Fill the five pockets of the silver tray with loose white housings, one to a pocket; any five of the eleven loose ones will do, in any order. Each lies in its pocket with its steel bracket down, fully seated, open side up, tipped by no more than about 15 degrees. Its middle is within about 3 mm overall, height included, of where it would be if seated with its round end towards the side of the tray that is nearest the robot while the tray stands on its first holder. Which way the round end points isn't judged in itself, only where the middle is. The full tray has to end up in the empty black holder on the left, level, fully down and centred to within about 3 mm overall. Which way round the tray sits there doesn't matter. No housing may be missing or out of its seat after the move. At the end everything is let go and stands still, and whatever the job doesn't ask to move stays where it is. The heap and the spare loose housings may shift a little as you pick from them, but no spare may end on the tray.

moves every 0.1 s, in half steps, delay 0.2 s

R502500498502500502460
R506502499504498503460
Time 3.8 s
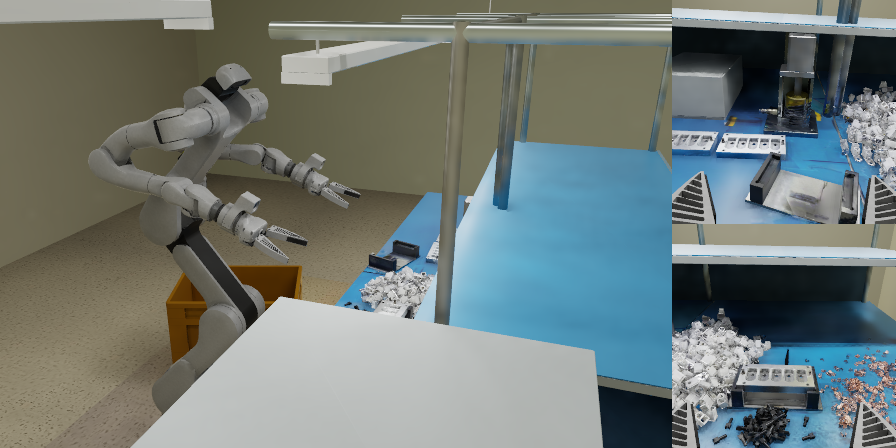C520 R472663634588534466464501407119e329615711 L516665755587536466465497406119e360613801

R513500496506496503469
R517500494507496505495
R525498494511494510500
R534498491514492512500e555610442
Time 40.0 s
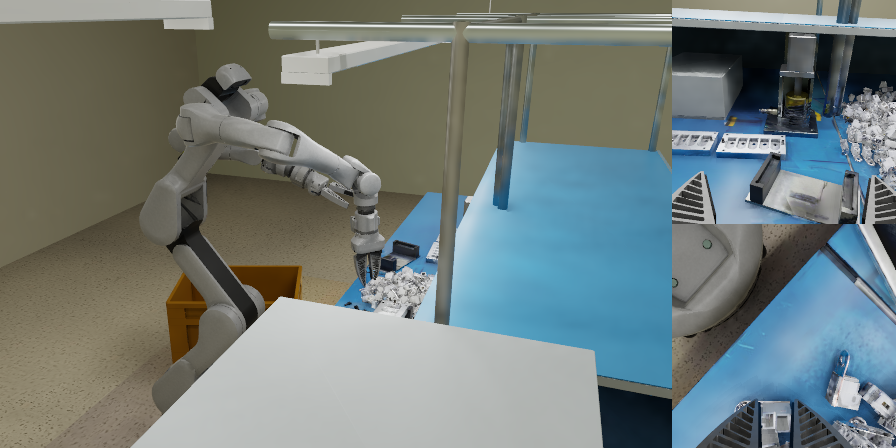C520 R525710677505600502594495533023e458594628 L516665755587536466465497406119e360613801

R517456496499500496500
R510444498
R509430495501502496500
R511414483503508496500
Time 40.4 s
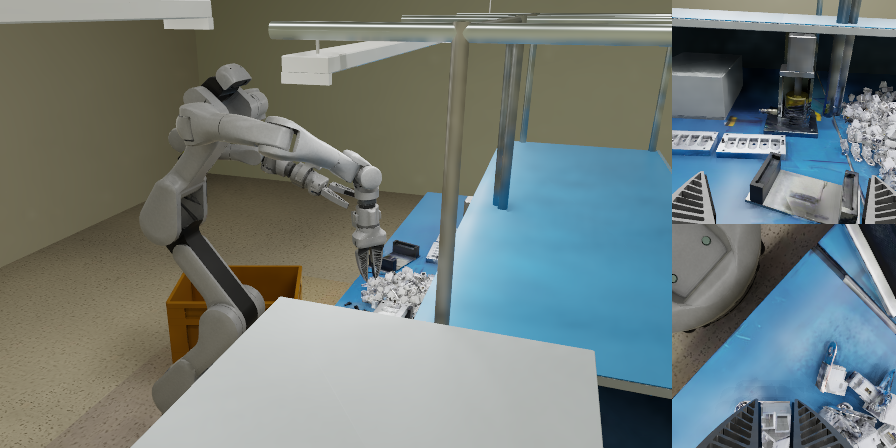C520 R526703676506600500594494534023e458589626 L516665755587536466465497406119e360613801

R510404473503514496500
R514410449505522493500
R518420432507530491500
R522442424509532491500
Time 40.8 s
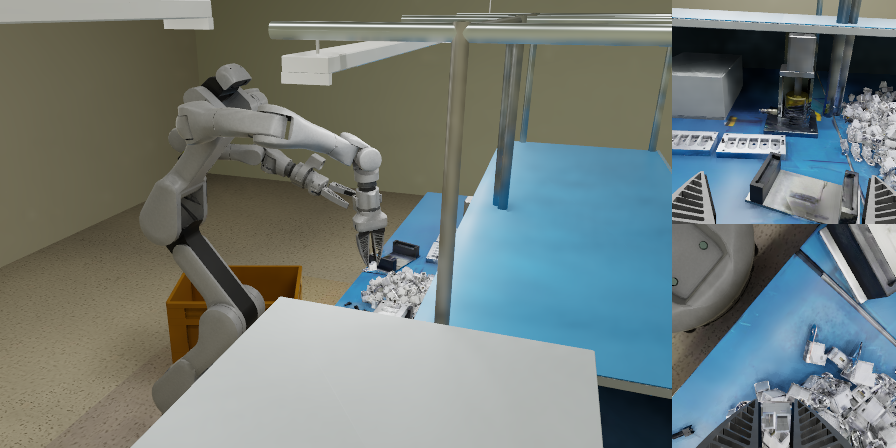C520 R528687671509600502596491526023e454582621 L516665755587536466465497406119e360613801

R525462429509530491500
R521474440507524493500
R521482439507524493500
R524486433509528491500
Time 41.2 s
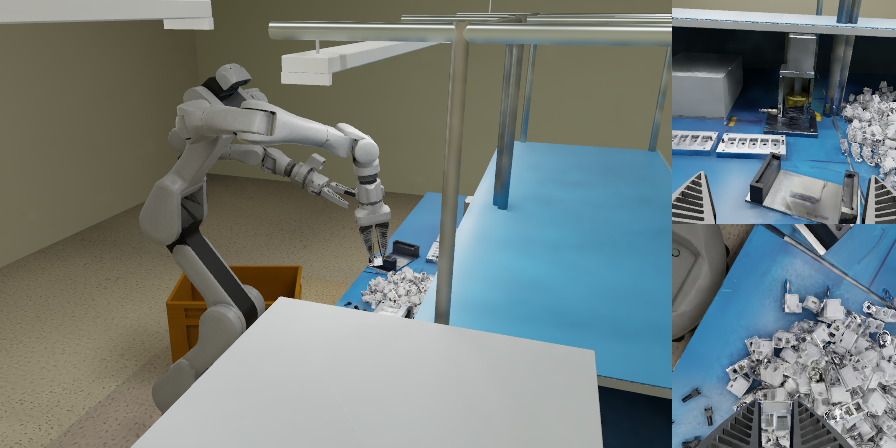C520 R531680659514599505599486509023e447580614 L516665755587536466465497406119e360613801

R522492437509526493500
R518502436511524494500
R520510434511526494500
R516512438511526496500
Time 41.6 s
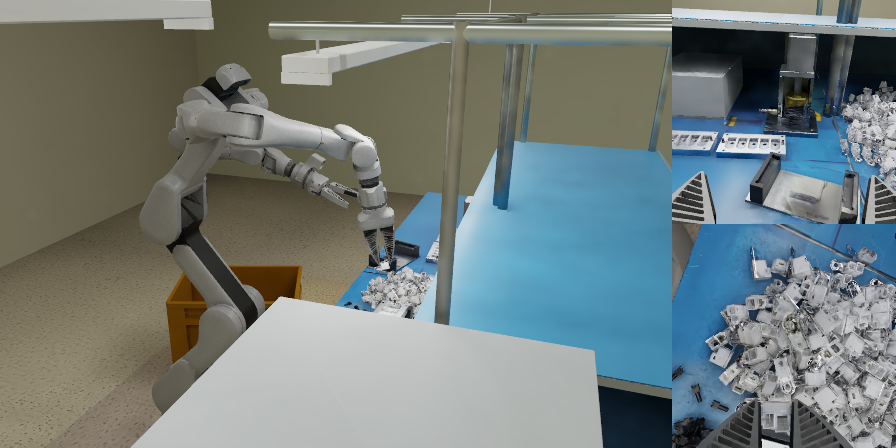C520 R535678646520598507598481492023e441581610 L516665755587536466465497406119e360613801

R515516440511522496500
R516522436511522496500
R516524434511522496500
R510516459507514497500
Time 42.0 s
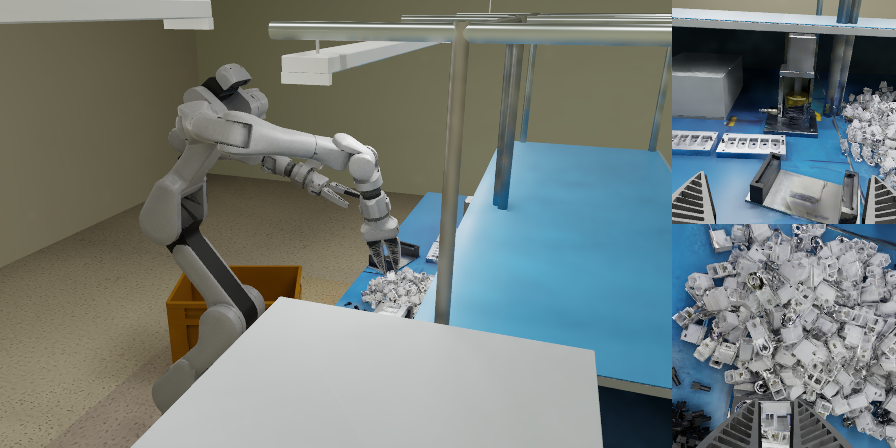C520 R538681633525596510594478475023e436585607 L516665755587536466465497406119e360613801

R507518469504508499500
R506522471506506499500
R507522467506508499500
R506518475504506499500
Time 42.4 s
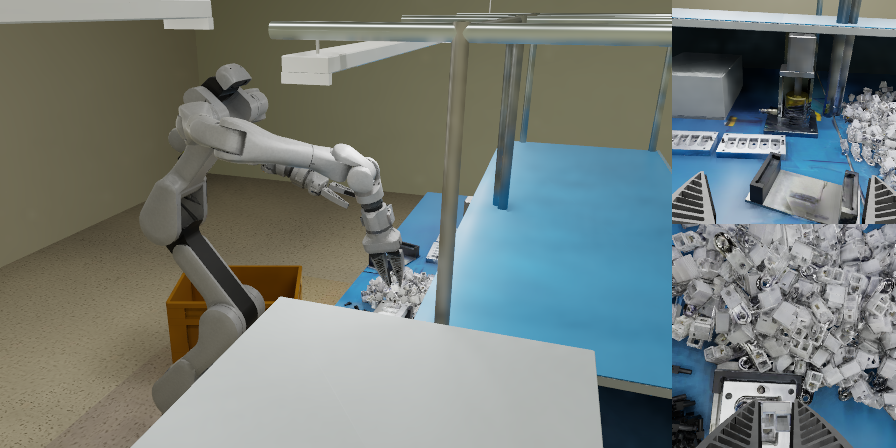C520 R540686623528595511591478465023e434589606 L516665755587536466465497406119e360613801

R505512483
R501512490
R497512493
R497512495
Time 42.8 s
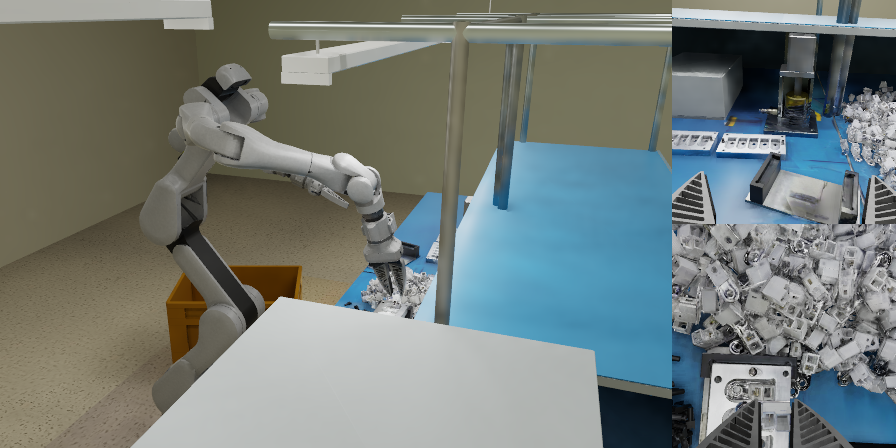C520 R541689619528595512590478463023e433591606 L516665755587536466465497406119e360613801

R496510497
R494510497e494514499
R494510497e492514499
R492514499
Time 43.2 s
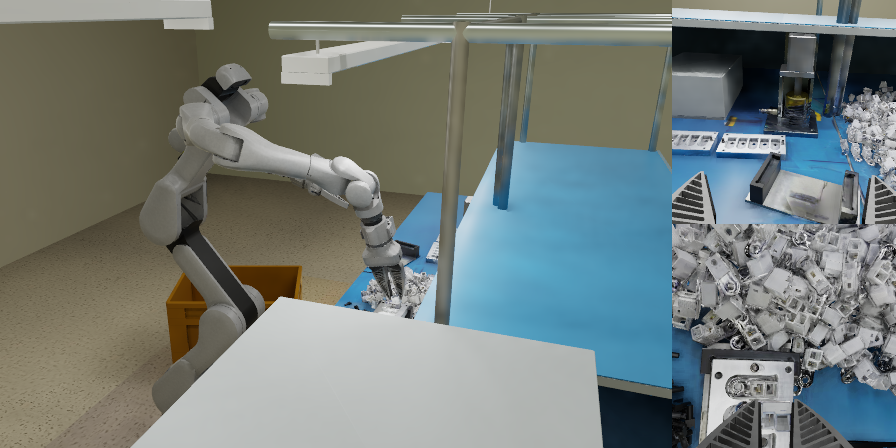C520 R540691618529595512590478463023e433592606 L516665755587536466465497406119e360613801

R494510497
hold
hold
hold
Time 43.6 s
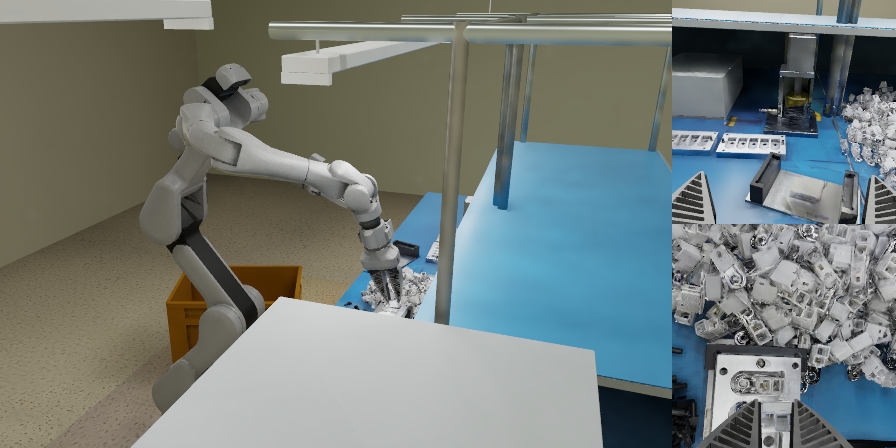C520 R539693617528595512590478462023e432594606 L516665755587536466465497406119e360613801

R504498501
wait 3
R500502498
R498506498
R495508495
R495508495
R495510495
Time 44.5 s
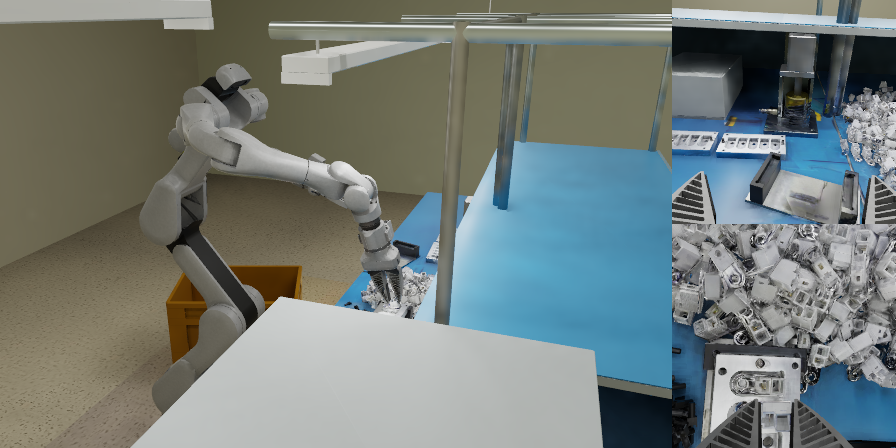C520 R539694617529595512590478462023e431594606 L516665755587536466465497406119e360613801

R492512497
R491512495
R490512497
R496512499
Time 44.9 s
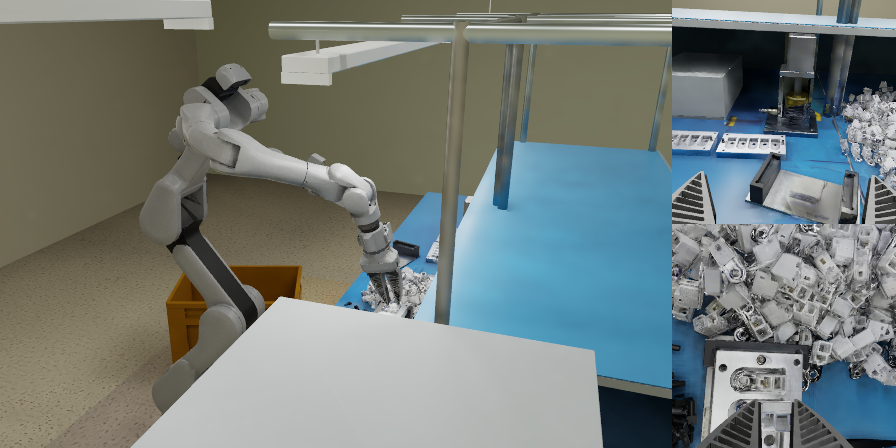C520 R538695616529595512590477462023e431595605 L516665755587536466465497406119e360613801

R500512500
R500508500
R498506500
R496504499
